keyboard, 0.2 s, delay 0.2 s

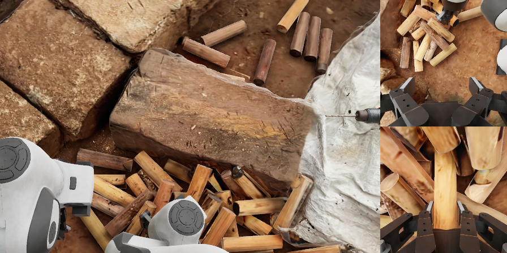R -87 1268 152, -24 97 -1, 62 15 -77, 33. L -243 995 188, 3 100 0, -1 0 -100, 85. Camera 1326, 0 94 33, 100 0 0

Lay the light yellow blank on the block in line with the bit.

R> a10 r25 s10 x33
